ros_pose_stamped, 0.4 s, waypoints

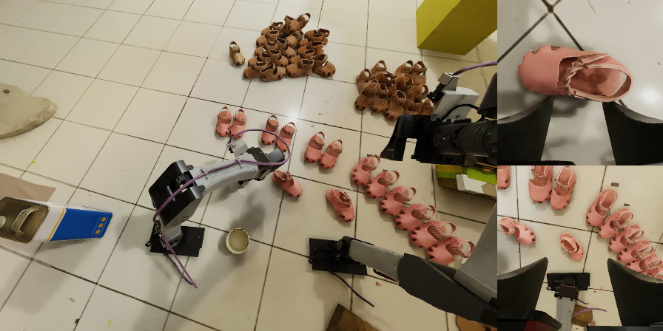R 267 -361 315, 46 -3 -88, -3 -100 2, 87. L 281 67 36, 41 42 -81, 66 -75 -5, 69. Camera 57 4 728, 34 7 -94, 9 -100 -4
right_pose: {position: {x: 0.2671, y: -0.3607, z: 0.3149}, orientation: {x: 0.971, y: -0.011, z: 0.240, w: 0.011}}
right_gripper: {position: 0.0870}
left_pose: {position: {x: 0.2810, y: 0.0672, z: 0.0357}, orientation: {x: -0.891, y: -0.329, z: -0.282, w: 0.133}}
left_gripper: {position: 0.0692}

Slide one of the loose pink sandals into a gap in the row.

right_pose: {position: {x: 0.2671, y: -0.3607, z: 0.3150}, orientation: {x: 0.971, y: -0.011, z: 0.240, w: 0.011}}
left_pose: {position: {x: 0.3090, y: 0.0677, z: 0.0357}, orientation: {x: -0.835, y: -0.454, z: -0.270, w: 0.158}}
left_gripper: {position: 0.0687}
